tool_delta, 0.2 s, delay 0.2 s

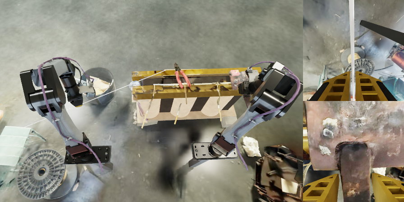R 526 814 483, 2 94 33, 100 -2 1, 41. L -369 816 394, 5 95 -32, 39 -31 -86, 2. Camera 854, 1 89 45, 100 -1 0

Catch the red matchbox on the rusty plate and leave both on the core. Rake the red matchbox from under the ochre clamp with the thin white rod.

R529530499503504499459 L557505494511503482498
